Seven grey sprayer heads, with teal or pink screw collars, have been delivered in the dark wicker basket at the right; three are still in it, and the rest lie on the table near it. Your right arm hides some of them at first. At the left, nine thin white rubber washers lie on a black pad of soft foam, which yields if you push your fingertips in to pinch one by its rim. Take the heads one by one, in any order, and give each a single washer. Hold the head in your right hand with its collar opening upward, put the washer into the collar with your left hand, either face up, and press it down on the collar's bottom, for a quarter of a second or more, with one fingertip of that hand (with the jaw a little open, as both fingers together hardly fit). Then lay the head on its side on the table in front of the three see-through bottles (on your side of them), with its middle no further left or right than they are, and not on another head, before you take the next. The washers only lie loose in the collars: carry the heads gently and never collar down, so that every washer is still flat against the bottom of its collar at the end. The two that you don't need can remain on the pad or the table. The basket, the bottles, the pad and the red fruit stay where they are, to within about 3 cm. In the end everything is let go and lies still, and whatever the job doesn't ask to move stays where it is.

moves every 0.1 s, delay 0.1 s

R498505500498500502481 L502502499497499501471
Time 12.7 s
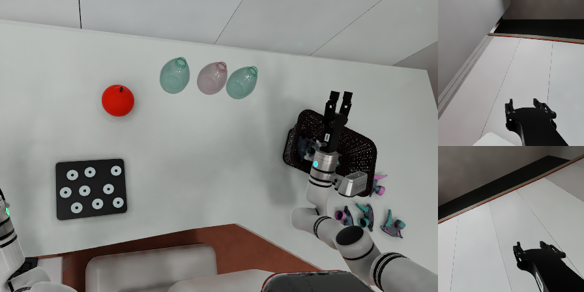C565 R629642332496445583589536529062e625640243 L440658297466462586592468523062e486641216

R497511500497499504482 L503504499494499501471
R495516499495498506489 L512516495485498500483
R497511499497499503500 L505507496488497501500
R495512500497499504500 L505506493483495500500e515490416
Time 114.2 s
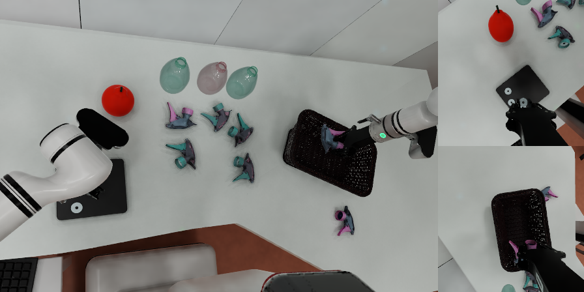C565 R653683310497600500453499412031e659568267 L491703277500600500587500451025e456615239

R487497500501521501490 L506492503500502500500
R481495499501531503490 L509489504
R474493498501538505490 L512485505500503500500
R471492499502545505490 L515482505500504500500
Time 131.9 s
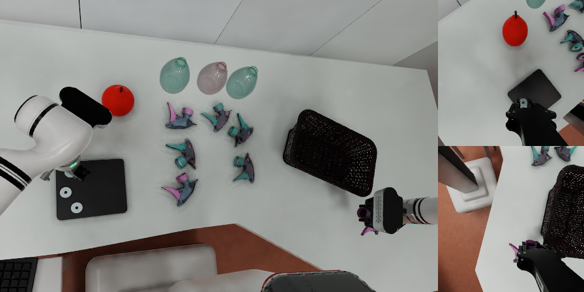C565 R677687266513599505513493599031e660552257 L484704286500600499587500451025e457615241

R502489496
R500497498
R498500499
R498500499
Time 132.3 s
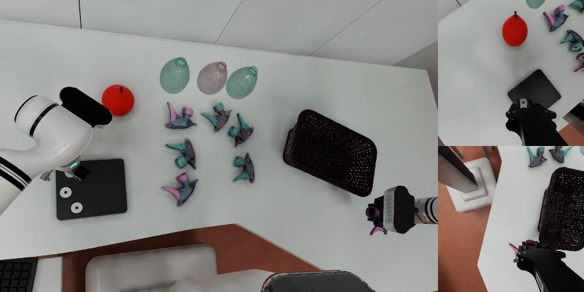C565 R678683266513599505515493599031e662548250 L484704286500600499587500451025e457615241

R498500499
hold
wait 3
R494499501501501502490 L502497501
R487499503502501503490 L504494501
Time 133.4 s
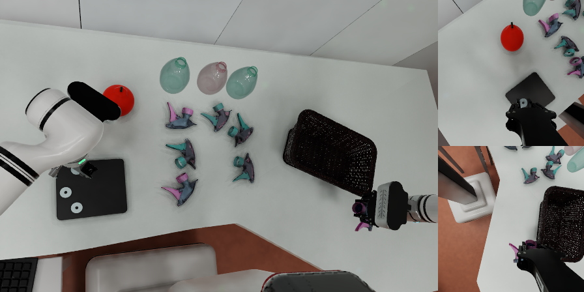C565 R660681270500599511522489597031e663547249 L489696287500600500588500452025e459613246

R434498520508503517490 L537470505
R438499515507506518490 L539469506
R436500515507505519490 L541470507
R438502513506505519490 L542472506
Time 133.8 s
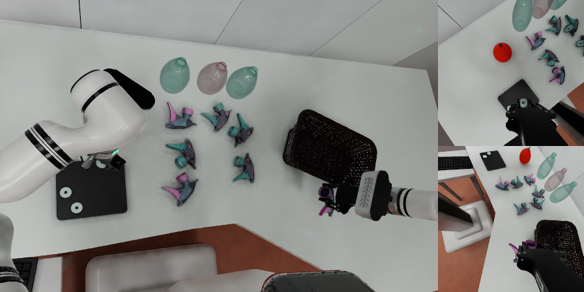C565 R632680280475594524530484594031e665552249 L504684290500600500588500452025e467609255

R436503512505504520490 L544475506
R434502514506503521490 L545477506
R436503514506503521490 L547480506
R434503516506503522490 L548482506
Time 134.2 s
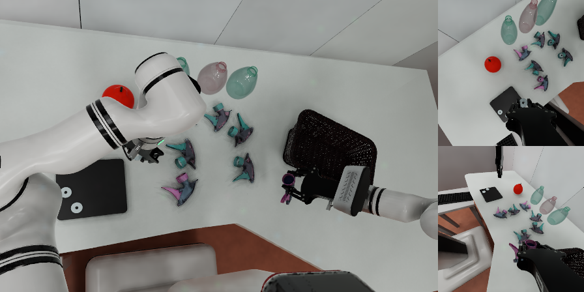C565 R604680287450579535540486591031e669567253 L522674293500600500588500452025e480604264

R433503515506503523490 L549485505
R432503514506502523490 L549488505
R432503515505502523490 L548492505
R431502515506501524490 L546494505
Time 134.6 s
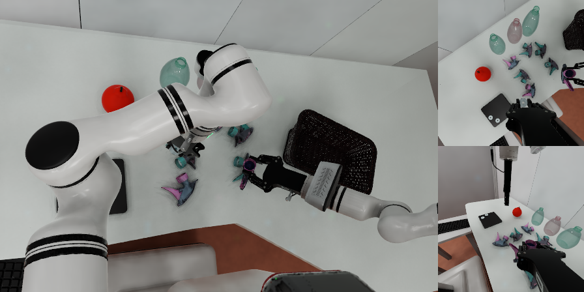C565 R580680294431559542546491588031e667587257 L539669295500600500587500451025e495599270

R439501512506500521490 L537497504
R445501509505500519490 L529499504
R462499508503500513490 L519501502
R475499503502499508490 L513501501
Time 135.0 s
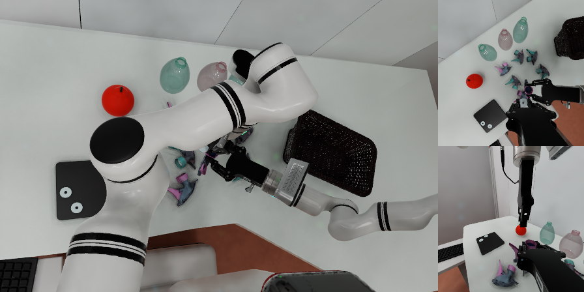C565 R556681300418533547549499587031e658609259 L554668298500600500587500451025e509594270

R489499503501500504490 L506501500
R496500499 L502500499
hold
hold
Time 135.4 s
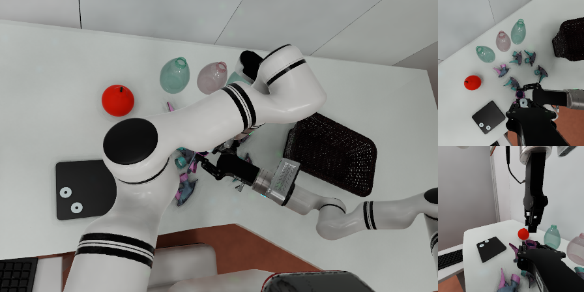C565 R554681300417530547549500587031e654613260 L555668298500600500587500451025e511593270

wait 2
L501509502
L502517504
L501521503
L501521503
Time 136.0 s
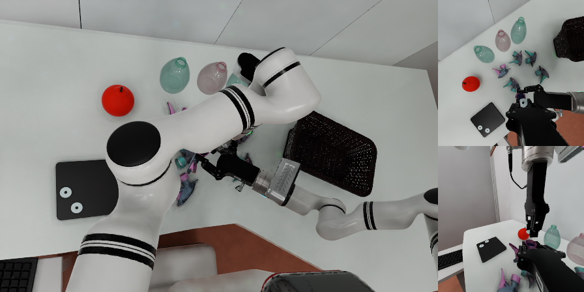C565 R554681300417530547549500587031e654613260 L556673299501600500587499451025e512595270

L500517501
L500513500
L500508500
L499503500
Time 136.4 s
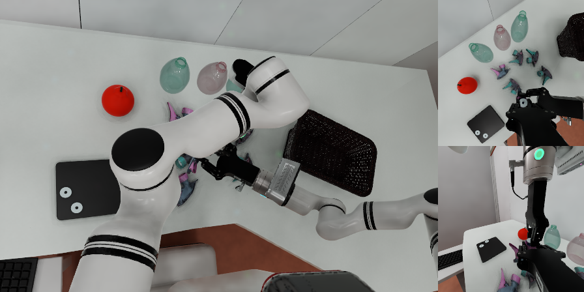C565 R554681300417530547549500587031e654613260 L556678299500600500587499451025e513597269

hold
hold
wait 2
L500500500500500500514
L500500500500500500508
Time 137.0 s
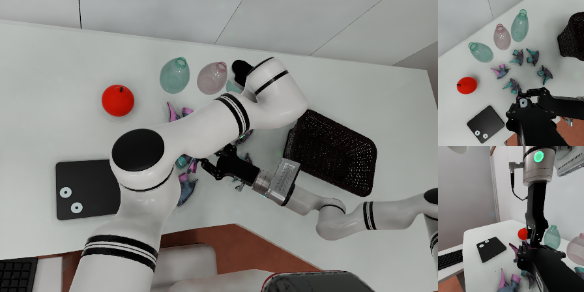C565 R554681300417530547549500587031e654613260 L556678299500600500587500451029e513598269

hold
hold
hold
hold
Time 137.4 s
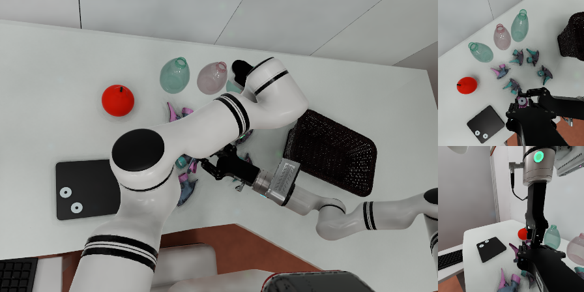C565 R554681300417530547549500587031e654613260 L556678299500600500587500451033e513598269

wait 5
L496499502
L493498503
L488498505
L487499506
L491500504
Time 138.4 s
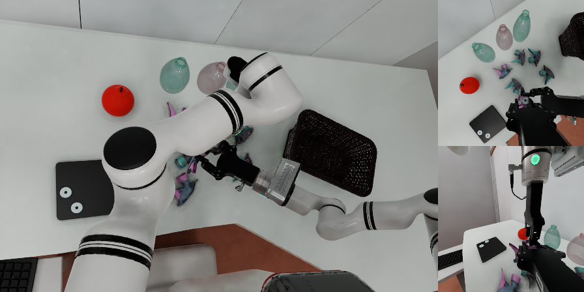C565 R554681300417530547549500587031e654613260 L552678301500600500587500451033e511598269

L498501501
L500506499
L500511499
L500511499
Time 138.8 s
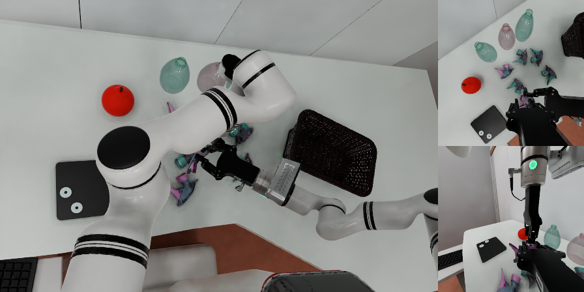C565 R554681300417530547549500587031e654613260 L551680301500600500587500451033e510598269

L500508500e501498501
L500504500e500496501
R499497502
R499497502
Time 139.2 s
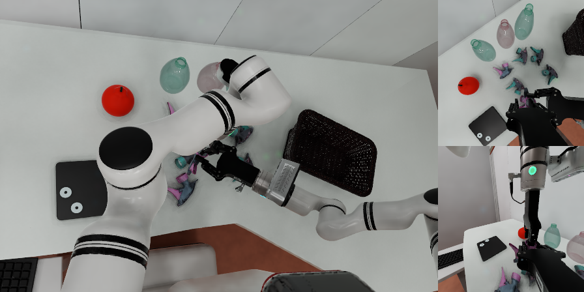C565 R554682300417531547549500587031e655613260 L551682301501600499587499450033e510598269

R499498502
R499498501
R499498501
R499498501
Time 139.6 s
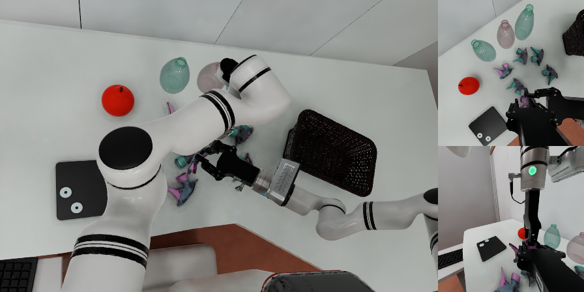C565 R554681300417530547549500587031e654613260 L551682301501600500587499450032e509598269

R499498501
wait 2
L499494500
L499487500
L491478498
R502506498 L484473496
R503508498499500495490 L461477494
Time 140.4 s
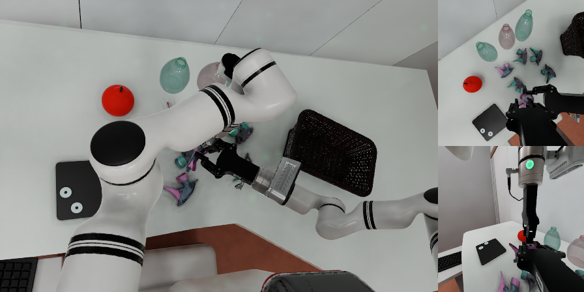C565 R553679301417528547549500587031e655612260 L548674300500600500587500450032e502597270

R504508500499499492490 L445482490
R505507504499498487490 L433496486
R506509507500498480490 L432507484
R507510507498497477490 L431514482
